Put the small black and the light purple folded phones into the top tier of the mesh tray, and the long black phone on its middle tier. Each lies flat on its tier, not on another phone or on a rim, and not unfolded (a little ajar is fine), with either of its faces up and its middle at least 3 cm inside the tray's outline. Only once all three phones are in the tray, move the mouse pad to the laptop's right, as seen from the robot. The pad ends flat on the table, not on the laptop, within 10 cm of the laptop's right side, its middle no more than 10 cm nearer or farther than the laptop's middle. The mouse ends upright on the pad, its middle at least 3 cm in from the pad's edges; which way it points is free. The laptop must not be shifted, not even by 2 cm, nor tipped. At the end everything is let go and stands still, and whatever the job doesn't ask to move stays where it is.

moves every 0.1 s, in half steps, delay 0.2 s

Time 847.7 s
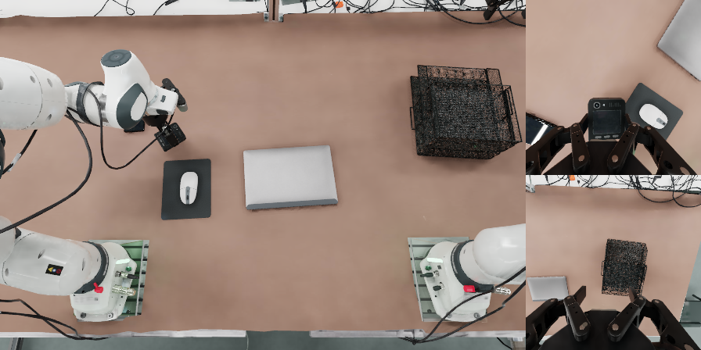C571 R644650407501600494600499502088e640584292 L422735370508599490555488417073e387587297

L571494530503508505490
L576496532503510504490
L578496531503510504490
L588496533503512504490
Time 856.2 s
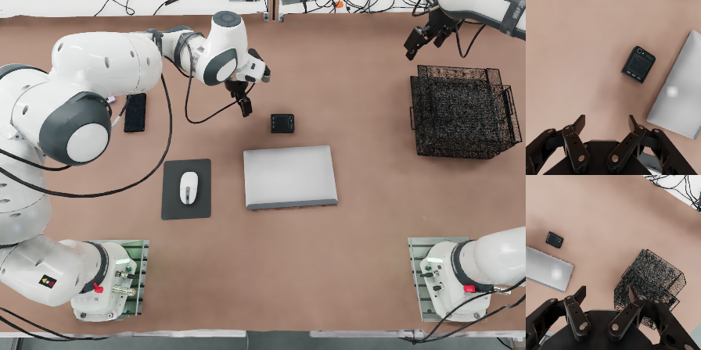C571 R604676402501600495588501547088e634584292 L475735399502600491548491413088e408611322

R435540493499480506500 L442490508498474492500
R433542493499478506500 L439490510500474492500
R429542494499476506500 L435490511500472492500
R421546492501472506500 L425490513500468492500
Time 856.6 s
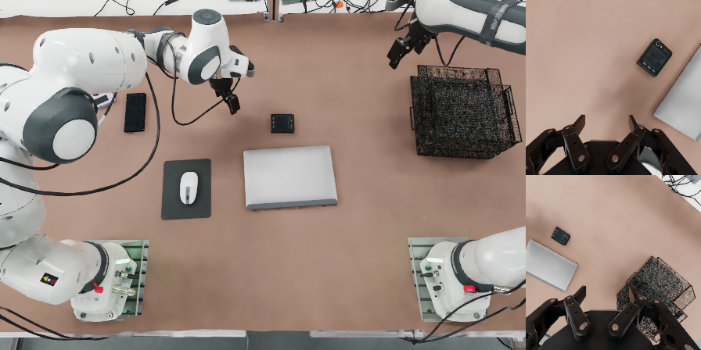C571 R594682401501600495583502556088e632585294 L463735400503600491559491420088e404607320

R435538493501478504500 L443490512501474494500
R433540491499478504500 L439488512501474494500
R433542493499476504500 L437488513501470494500
R425548495501472504500 L430488516500468492500
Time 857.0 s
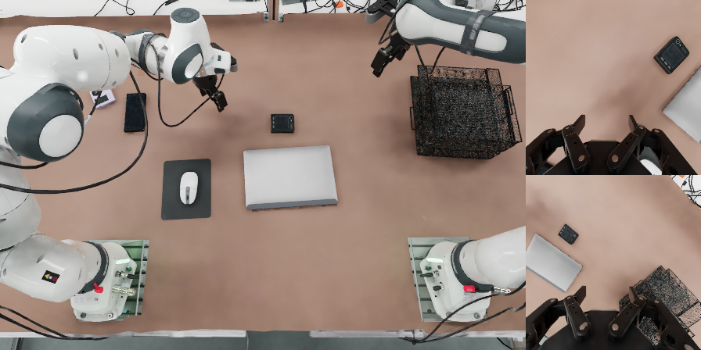C571 R583688400500600494576504565088e630586298 L451735402504600492569492428088e400604319

R440538498501478504500 L446490513500474492500
R438540498500476502500 L442490516500474492500
R434540499500474502500 L438490517503470493500
R425544501500472502500 L428488519503468493500
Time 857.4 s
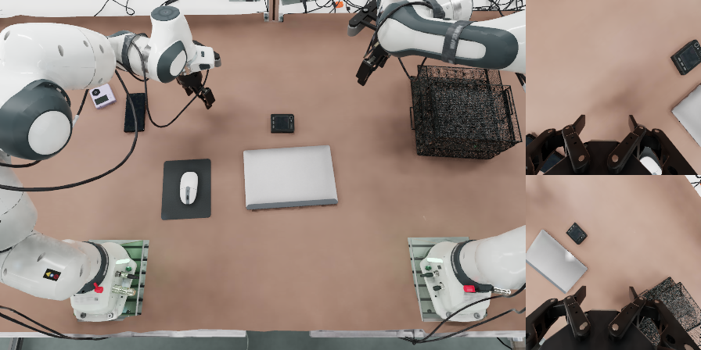C571 R574695398498600494569506573088e627588301 L440735404505600492578491438088e396601318

R440534504502476500500 L446488515503474493500
R438538506502476500500 L442488516503474493500
R434540507502474500500 L438488519503472493500
R424544507502470500500 L427488521503468493500
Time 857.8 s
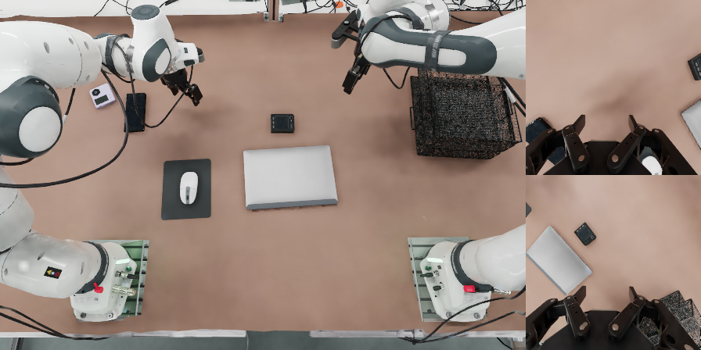C571 R564701396497600493560507580088e625590305 L429734406506600494586492450088e393600317

R438536508502476500500 L445490519503474493500
R435538509502476500500 L441490520503474493500
R433540510500474500500 L439488521503472493500
R424544507500470500500 L427488523503468493500
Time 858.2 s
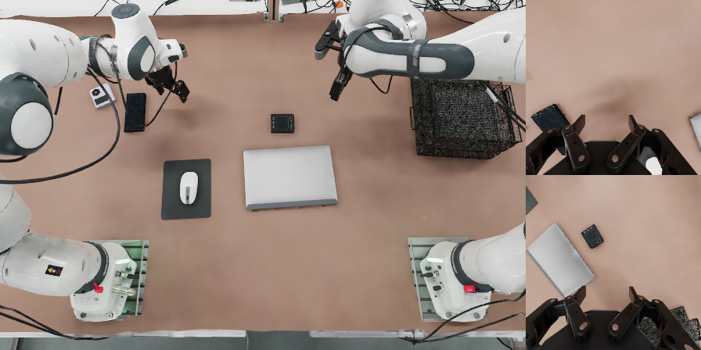C571 R555707394498600492551508586088e621594310 L417734407507600495592492462088e389599316

R436536509502476500500 L445488521503474493500
R433540510502476502500 L441488522503474493500
R431542510502474502500 L437488523503470493500
R422546508500470502500 L428490525503468495500
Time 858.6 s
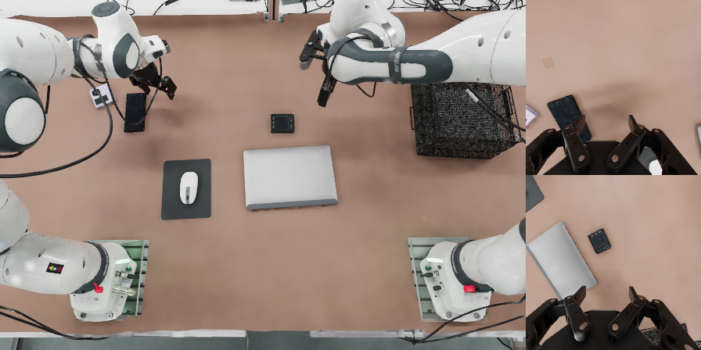C571 R545713393498600491541509591088e618598315 L406734409508600496596492474088e386598316

R436536509500476500500 L443490522505474495500
R432542508500476500500 L441490522505474495500
R432546508502474500500 L437490523505472493500
R424552505500470500500 L426488527505468493500
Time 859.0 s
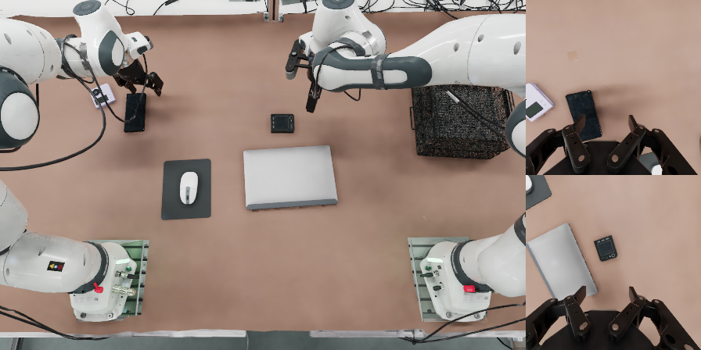C571 R536719392498600490530510595088e613604319 L395734411508600497599492488088e383598317

R438540506500476502500 L442488524505474495500
R438546506500476502500 L438490527505474495500
R440552508500474500500 L439490529505472495500
R434560507500472500500 L427490531505468495500
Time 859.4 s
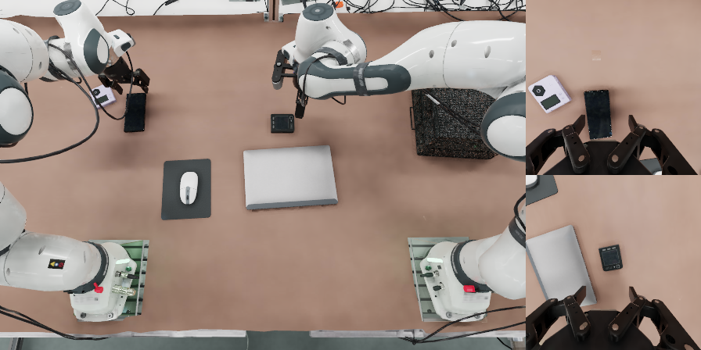C571 R527726391499599490519511598088e608610323 L383734412508600498600492501088e380598317

R444548507500478500500 L443490530503476495500
R453550508500480500500 L437492533503474495500
R463550510500482500500 L434494538503472495500
R467552511502482500500 L425498542503468495500
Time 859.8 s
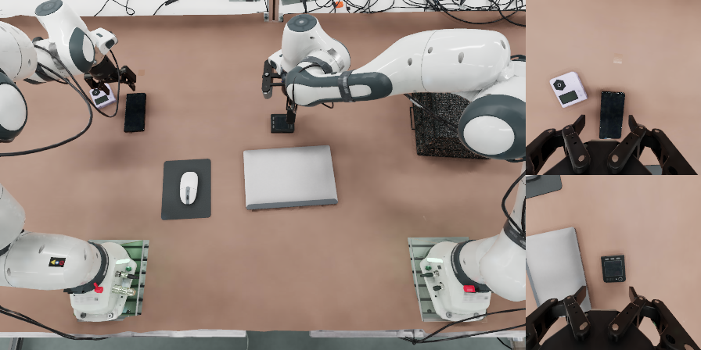C571 R519734390499599489509511599088e604617327 L372733413508600500599492514088e378598317

R473540510502486500500 L441500541503476495500
R480534510502490500500 L439512541503474493500
R484530511502492502500 L435522544503472493500
R488528513502492502500 L428528545501470496500
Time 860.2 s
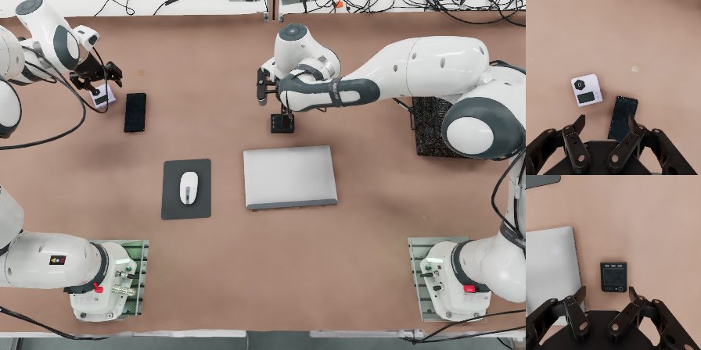C571 R516741390500599488504512599088e601623329 L361732415508600502596492528088e375598317

R490522512504494501500 L440526545501478496500
R492516510504494499500 L452532544501482496500
R492508510504494499500 L464536544503484495500
R492502510504494499500 L470540541503486495500
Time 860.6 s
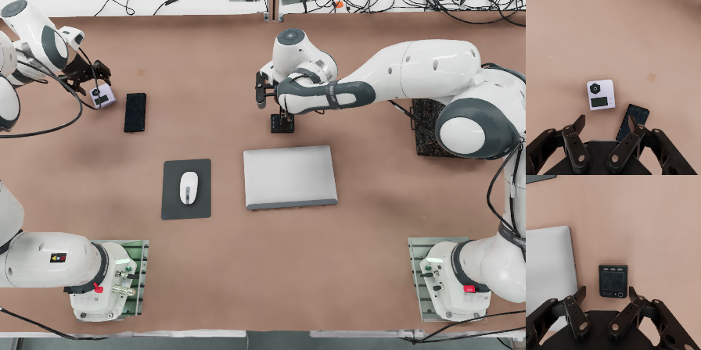C571 R515744390500599488502512599088e600625330 L351734416508600503592492539088e373600320

R492500510504496499500 L473538540504488497500
R494500509 L475534540504490497500
R496502509 L484530540504492497500
R495502507 L490528539505494497500
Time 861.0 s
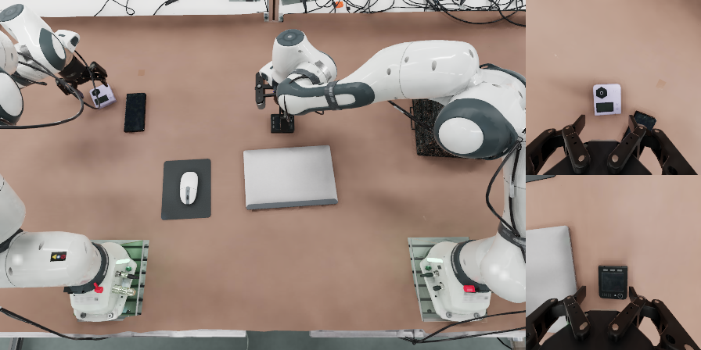C571 R515744391500599488502512599088e600626330 L347739417508600502589492545088e371603323

R497502505 L491528538505496497500
L493528536505496497500
L495530536505496497500
L495524536505496497500
